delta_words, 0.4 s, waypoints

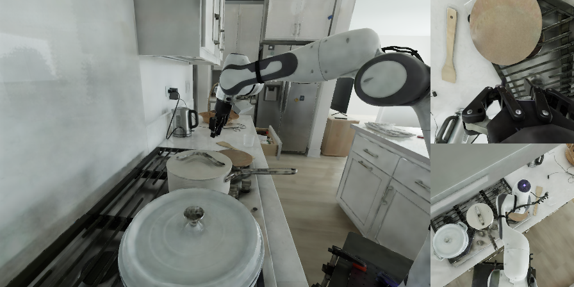R 11 268 840, -20 97 13, -52 1 -86, 44. Camera 426, 1 35 94, 100 -3 0

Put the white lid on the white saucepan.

R left 25 down 97 away 38 tipaway 1 ccw 1 tipleft 2 open 1
